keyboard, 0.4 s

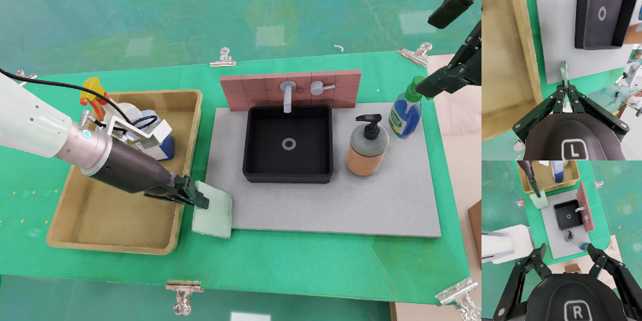R 155 322 277, -41 90 16, 35 -1 94, 96. L -194 612 228, 44 89 -5, 89 -45 -9, 5. Camera 700, -17 88 45, 98 19 0

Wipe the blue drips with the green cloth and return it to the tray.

L> a26 r31 w1 j1 x5
